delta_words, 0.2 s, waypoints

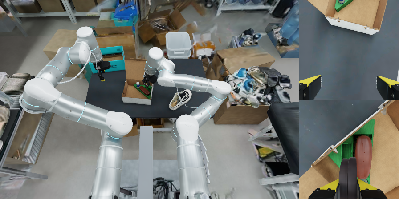R -53 1122 898, -18 97 18, -72 0 -70, 24. L -409 996 857, 0 100 0, 12 0 -99, 85. Camera 1266, -2 85 53, 100 2 0

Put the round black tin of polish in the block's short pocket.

R right 1 down 6 tipaway 0 close 24 L tipaway 0 open 1
